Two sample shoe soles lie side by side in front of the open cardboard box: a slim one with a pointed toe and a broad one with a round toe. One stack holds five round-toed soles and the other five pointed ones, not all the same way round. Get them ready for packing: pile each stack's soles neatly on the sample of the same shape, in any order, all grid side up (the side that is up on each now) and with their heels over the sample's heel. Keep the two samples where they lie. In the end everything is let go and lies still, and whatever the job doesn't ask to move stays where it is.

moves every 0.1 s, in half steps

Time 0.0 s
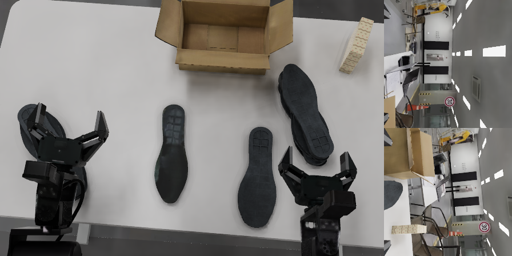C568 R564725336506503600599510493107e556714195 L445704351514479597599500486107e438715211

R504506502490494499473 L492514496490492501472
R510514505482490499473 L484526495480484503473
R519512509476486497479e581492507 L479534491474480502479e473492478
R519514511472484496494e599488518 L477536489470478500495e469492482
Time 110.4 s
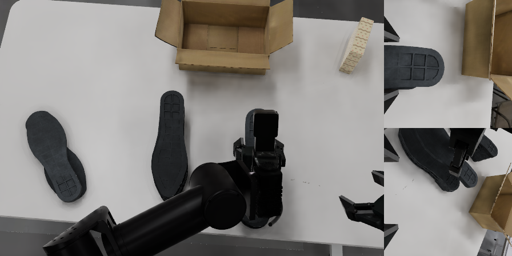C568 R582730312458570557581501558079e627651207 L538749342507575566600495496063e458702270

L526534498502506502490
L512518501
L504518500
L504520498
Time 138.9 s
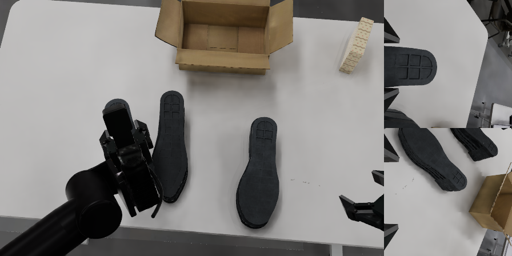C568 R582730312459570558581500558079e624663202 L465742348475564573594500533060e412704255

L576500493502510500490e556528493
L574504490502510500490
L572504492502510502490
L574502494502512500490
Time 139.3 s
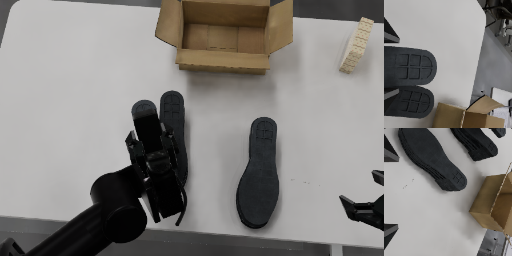C568 R582730312459570558581500558079e624663202 L479742347480562575596499527060e421708255

L576500493504512500490e552516495
L574500492504512500490e554516491
L573506488500510500490
L572504492502510502490
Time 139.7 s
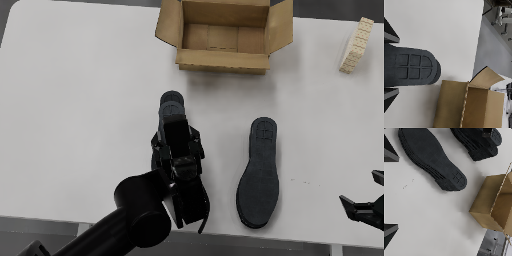C568 R582730312459570558581500558079e624663202 L493742346485560578598500519060e431710255

L576500493504512500490
L576500492504512500490
L574500492504510500490
L576500492502512500490
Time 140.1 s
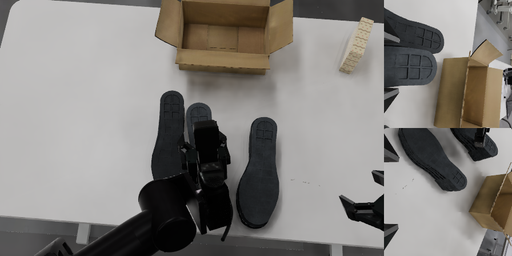C568 R582730312459570558581500558079e624663202 L508742345491558581599499512060e439710257

L576500493502512500490
L574500494504512500490
L576500492504510500490
L574500492504510500490
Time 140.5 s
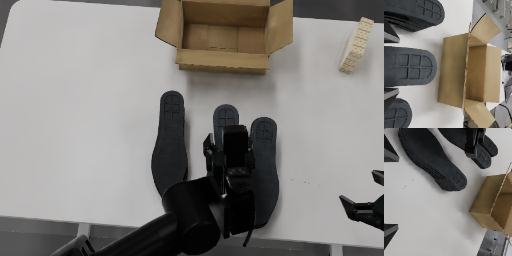C568 R582730312459570558581500558079e624663202 L522742344497556583600499504060e448709259

L576498492504512500490
L574500494504512500490
L546500495502506500490e521486521
L538506496502506500490e517486521
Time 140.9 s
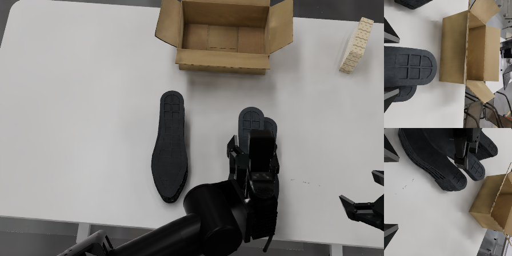C568 R582730312459570558581500558079e624663202 L533742343502555583600499498060e455707261

L540510500504508502490
L546514493502508500490
L528506494
L514510499
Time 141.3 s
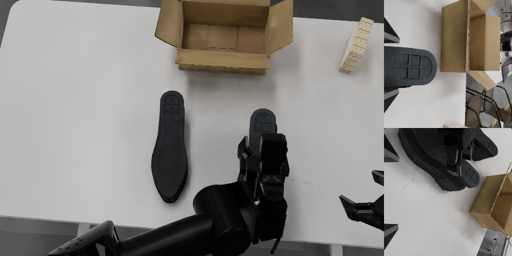C568 R582730312459570558581500558079e624663202 L540744342505554584600499495060e457705265

L510518499
L508520498
L508516498
L508512498
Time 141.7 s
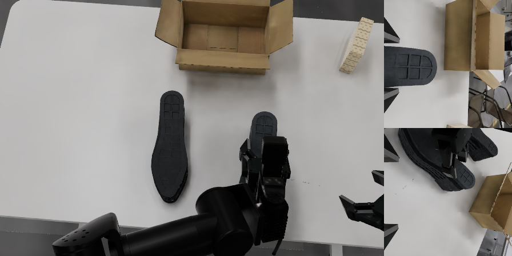C568 R582730312459570558581500558079e624663202 L541748342505554584600499495060e458703268

L504510500
L502512500
L502516498
L504510498
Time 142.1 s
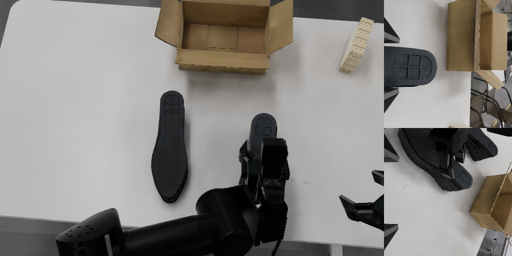C568 R582730312459570558581500558079e624663202 L541750342505554584600499495060e458702269

L504502500
hold
L502502498
L502502498500502500520
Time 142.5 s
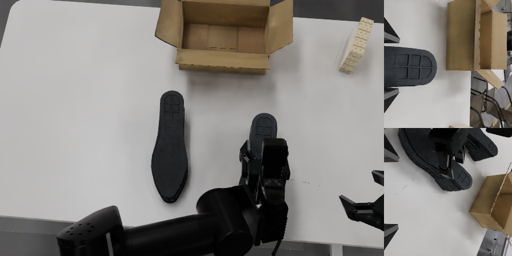C568 R582730312459570558581500558079e624663202 L541751342505554584600499494060e459701270

L502502498500502500520
L502502498500500500518
L500502500500500500505
hold
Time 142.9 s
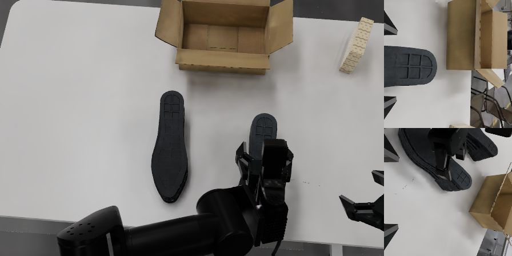C568 R582730312459570558581500558079e624663202 L541751342506554584600499494079e458701270

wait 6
L496468498
L490436497
L474428496
L455442491
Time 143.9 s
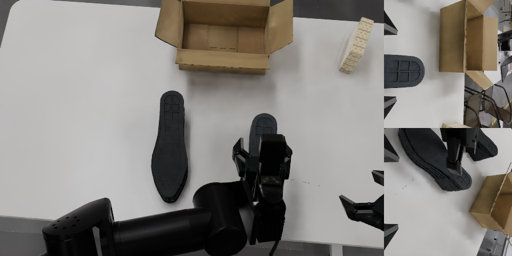C568 R582730312459570558581500558079e624663202 L537741341506554584600499494079e452700273

L443460487
L445468485
L465484490
L469488490
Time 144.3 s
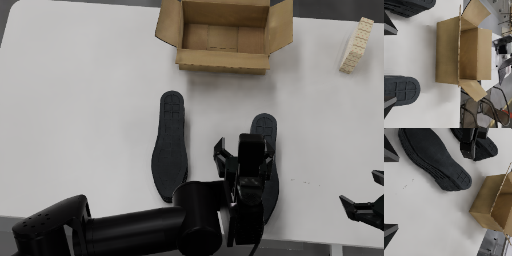C568 R582730312459570558581500558079e624663202 L528735339506554584600499494079e442700274

L467486490500500502500
L465486492e469510484
L475488491e479512481
L478494493
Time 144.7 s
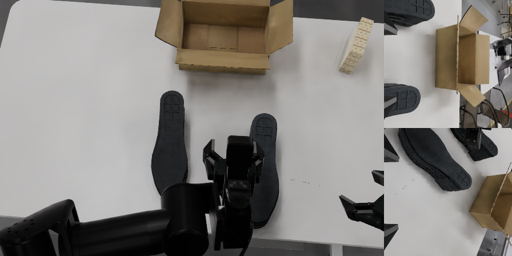C568 R582730312459570558581500558079e624663202 L522733337506553584600500494079e436702272

L482494495
L484494497
L486496495
L484496497e489510485
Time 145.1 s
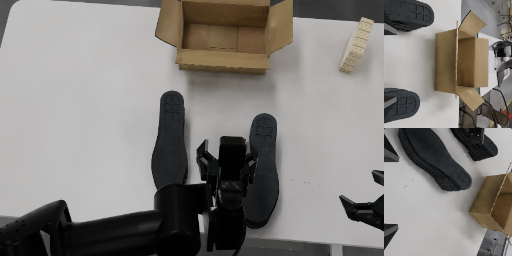C568 R582730312459570558581500558079e624663202 L519731336506553584600500494079e433702271

L486496495e491512481
L488498497
L494498498
hold
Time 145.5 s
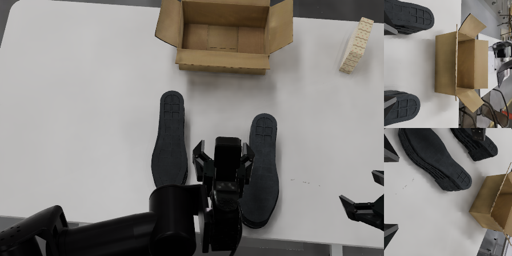C568 R582730312459570558581500558079e624663202 L518731336506554584600499494079e431703269

hold
hold
hold
hold
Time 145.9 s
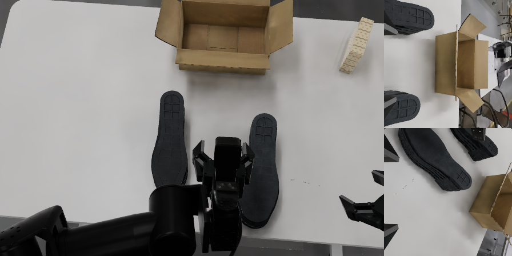C568 R582730312459570558581500558079e624663202 L517731336505554584600500494079e431703269

hold
hold
hold
hold
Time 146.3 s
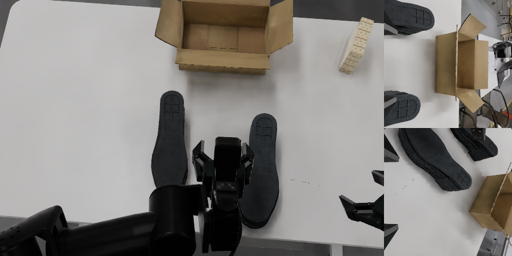C568 R582730312459570558581500558079e624663202 L517731336505554584600500494079e431703269

hold
hold
hold
hold
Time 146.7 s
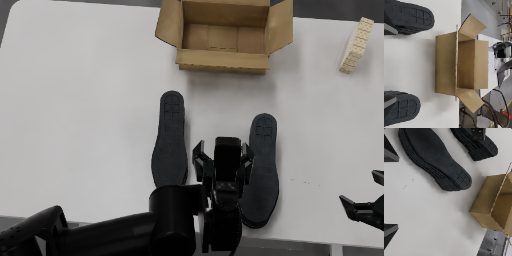C568 R582730312459570558581500558079e624663202 L517731336505554584600500494079e431703269

done
